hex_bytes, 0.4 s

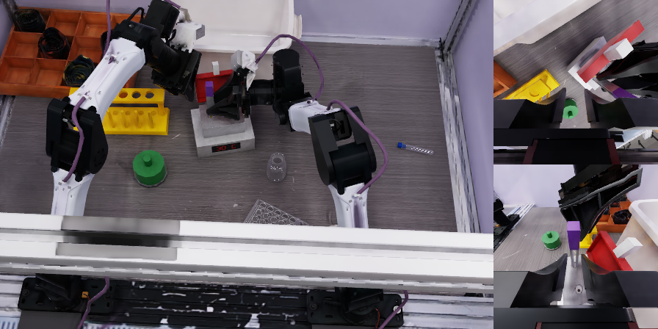R -74 1145 821, -100 6 1, 2 4 100, 30. L -140 1140 852, 41 88 26, 83 -24 -50, 40. Camera 1284, 0 87 50, 100 0 0

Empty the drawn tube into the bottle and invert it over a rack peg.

97F7F17EA8017FE80DA6280080080080080080088B
